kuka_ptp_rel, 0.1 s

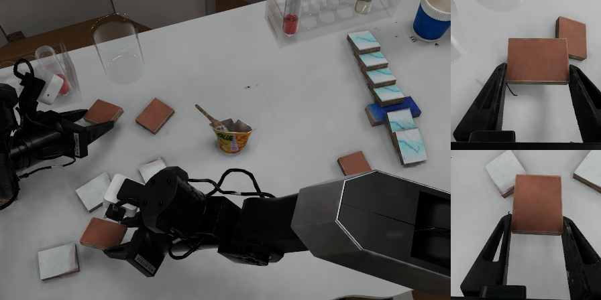R joints 55 140 -81 -21 9 11, 313 154 55, 33 72 -61, 80 -56 -23, 42. L joints -8 143 -83 -15 -41 13, 521 149 47, 44 -72 -53, -71 -64 28, 55. Camera 78 73 741, 42 -14 -90, -32 -95 0

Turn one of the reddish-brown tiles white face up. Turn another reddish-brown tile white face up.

R: PTP_REL {A1 -0.17, A2 0.28, A3 -1.60, A4 1.71, A5 0.76, A6 0.28}
R: GRIP(0.0)
L: PTP_REL {A1 -0.23, A2 0.06, A3 -0.59, A4 0.41, A5 0.42, A6 -1.03}
L: GRIP(13.2)
